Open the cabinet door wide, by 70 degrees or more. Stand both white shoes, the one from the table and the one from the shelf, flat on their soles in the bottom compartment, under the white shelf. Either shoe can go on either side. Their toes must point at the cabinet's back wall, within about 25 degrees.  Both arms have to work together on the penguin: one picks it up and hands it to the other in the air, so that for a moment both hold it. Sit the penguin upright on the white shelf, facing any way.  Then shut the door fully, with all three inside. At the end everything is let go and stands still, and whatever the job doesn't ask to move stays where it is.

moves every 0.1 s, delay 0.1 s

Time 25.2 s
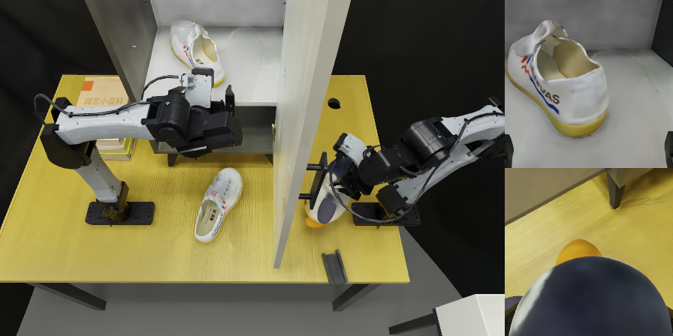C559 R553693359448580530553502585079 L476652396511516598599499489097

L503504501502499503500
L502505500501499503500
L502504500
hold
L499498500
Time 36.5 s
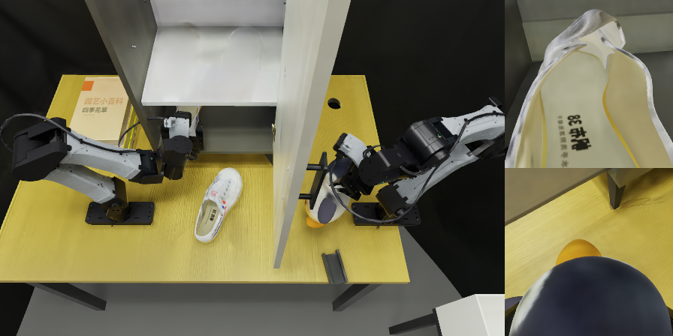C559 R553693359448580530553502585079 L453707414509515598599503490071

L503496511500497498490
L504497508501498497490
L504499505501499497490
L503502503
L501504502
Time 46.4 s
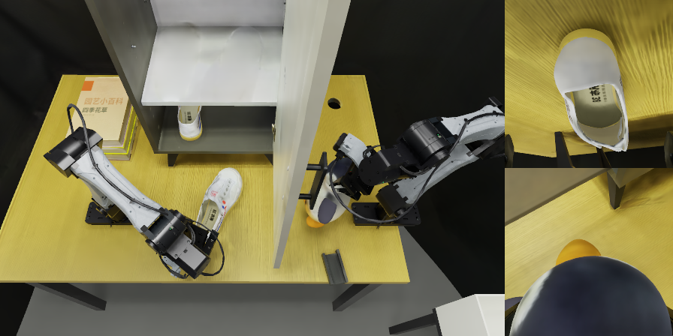C559 R553693359448580530553502585079 L464727338524583549411499546097

L501523518514495494500
L501518517512495494500
L501511513509496495500
L500510512508497495500
L500510510507498495500
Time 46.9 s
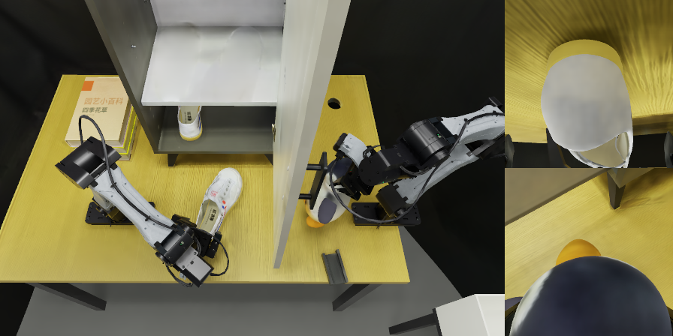C559 R553693359448580530553502585079 L465735341525576560409497541097

L499511510507498496500
L498511511507498497500
L498510511507498497500
L498510510507498497500
L498509509507498497500
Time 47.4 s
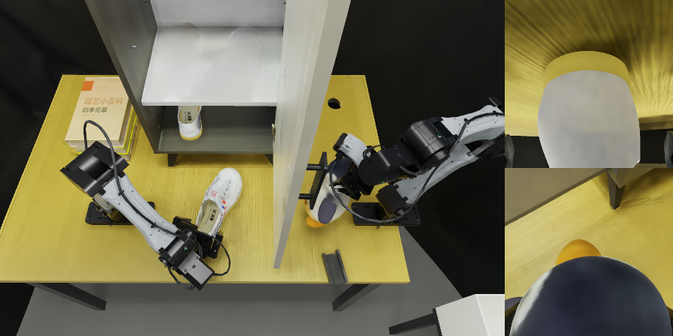C559 R553693359448580530553502585079 L466738342526572564408498540097

L498506508505498497500
L498504508504499497500
L498502507503499497500
L497502508503499498500
L497502507503499498500
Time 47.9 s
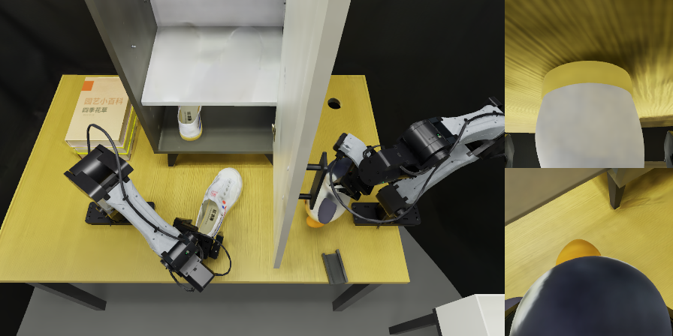C559 R553693359448580530553502585079 L466740342526571566408498539097

L498502507503500498500
L499501506503500499500
L499500504
L500500502
hold
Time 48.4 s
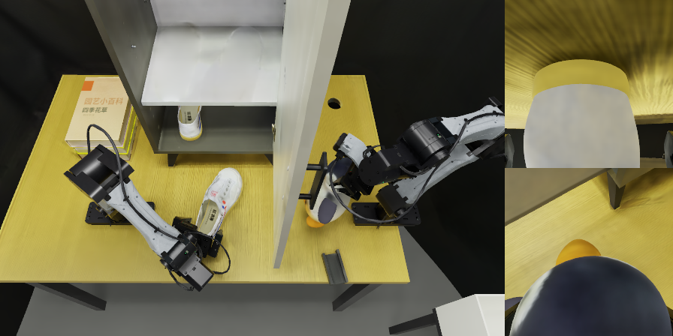C559 R553693359448580530553502585079 L466740344527568568408499539097

hold
hold
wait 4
L500500500500500500460
L500500500500500500460
L500500500500500500460
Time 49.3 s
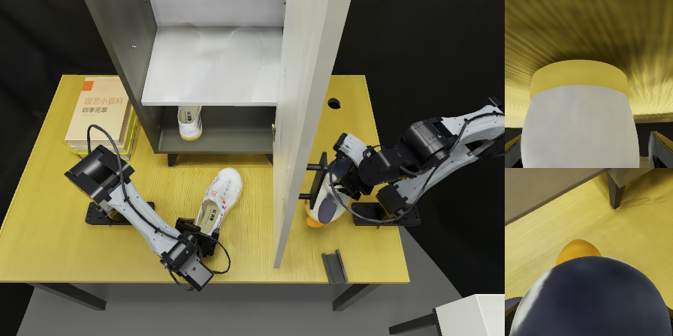C559 R553693359448580530553502585079 L466740344528568568408499539070

L499501500500500500460
L499501500500500500460
L499501500500500500460
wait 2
R499499494500497500490 L499492491
R497497488500493499490 L499484481
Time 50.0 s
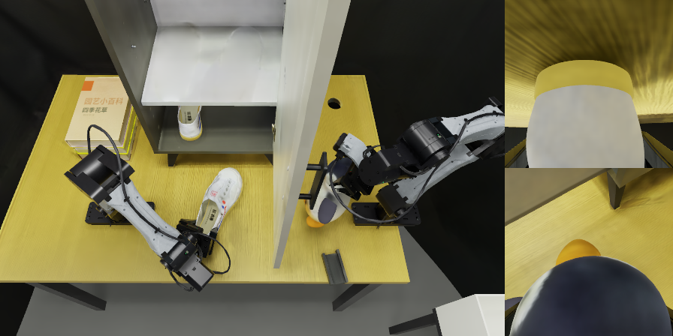C559 R553693359448580530553502585079 L466740344528568568408499539063

R496495483500490500490 L502474471499501500490
R496492482499489500490 L511465465497502495490
R495492481499488500490 L515461466497502493490
R495492479500487500490 L516456477499503493490
R496493477500486500490 L517452486499504494490
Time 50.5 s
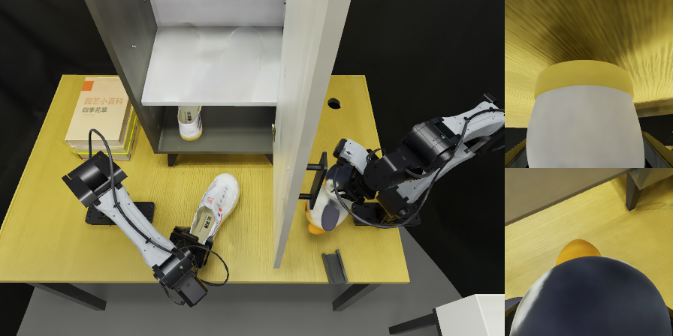C559 R553691354445580524542502591079 L464732334525569567409494540063

R495491476499486500490 L517448492499506494490
R496492483499490500490 L516457494499506494490
R496492482499490500490 L517451496499507493490
R497493480499488500490 L517445498500508494490
R497492476498486500490 L519437498499509493490
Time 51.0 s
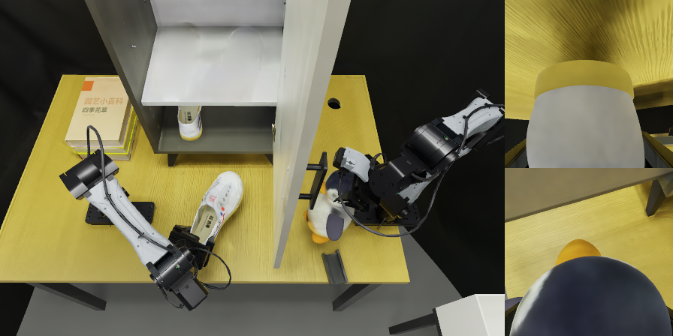C559 R552690348443580517529501596079 L466720331526570567410493543063

R497493481498489500490 L518447498499508492490
R498492480499489500490 L519449509500506492490
R499492478499487500490 L519449520502504493490
R500491475499486500490 L521444526501503493490
R500491475499486500490 L522451534501500492490
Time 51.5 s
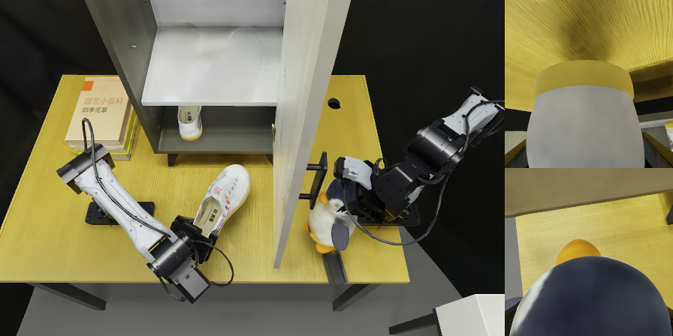C559 R551688341441580508516501599079 L470708332529571564412494547063

R501491474498486500490 L521462541502497492490
R501491474498486500490 L519472547503495493490
R501492480498489500490 L515475534503498493490
R501492480499489500490 L512477535504498494490
R501492477499488500490 L511480540505496495490
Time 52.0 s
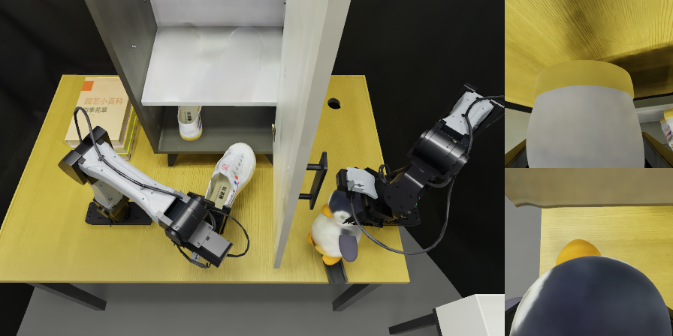C559 R552686334440580500501501600079 L477703345524572565408496539063

R502491473498486500490 L512482549505494495490
R501493478498489500490 L508480539505496495490
R502492477498488500490 L507480538506497496490
R501492473499487500490 L508479541505496495490
R501490469498486500490 L508480549506494495490
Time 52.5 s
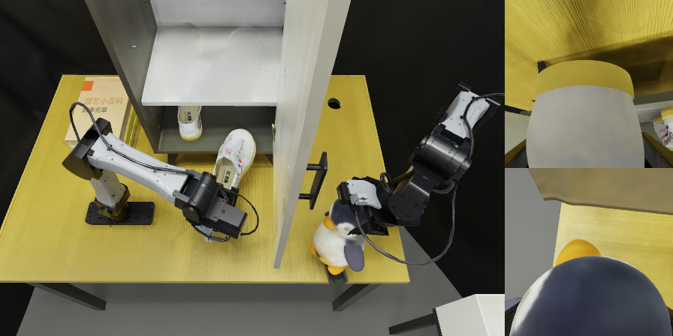C559 R552685326441581493488500599079 L480704358518573566405496530063

R500490465498485500490 L505481553506494496490
R500491463499484500490 L503482552506495497490
R500491464499485500490 L501482548506496497490
R497493463499486499490 L499482548506497498490
R493494460498488499490 L498483548505497498490
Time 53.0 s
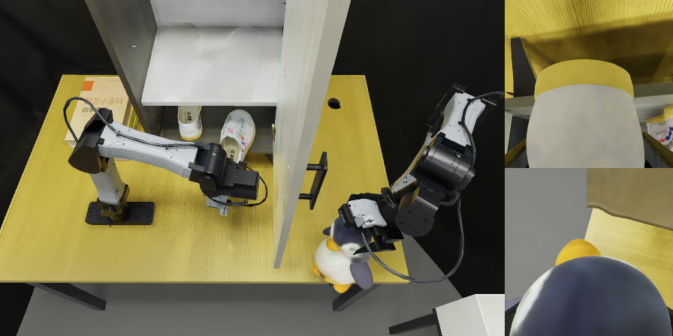C559 R551683314443581483472500596079 L484705376512572568402498519063

R493495464498489499490 L496482543505497499490
R492498464499490499490 L494483543505497499490
R489498463499491500490 L495484544505497499490
R489497466498492500490 L495484540504498499490
R488500467499492499490 L494484541504497500490
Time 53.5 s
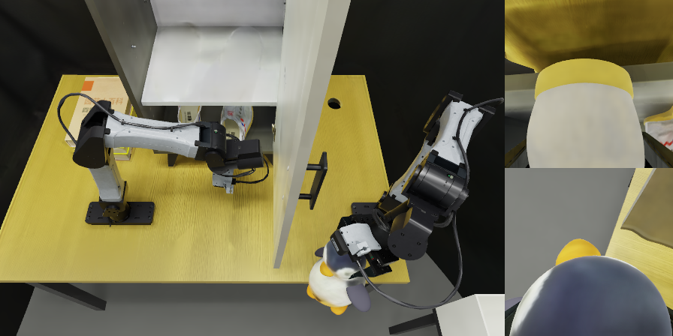C559 R545683301445581478463500593079 L484706393507571570401498511063

R487500465498492499490 L495486542504497499490
R487500468498493500490 L496486539504497499490
R486503469499493499490 L496490536505498500490
R485502470498494499490 L498493530505499501490
R485501470498494500490 L499495527504499501490
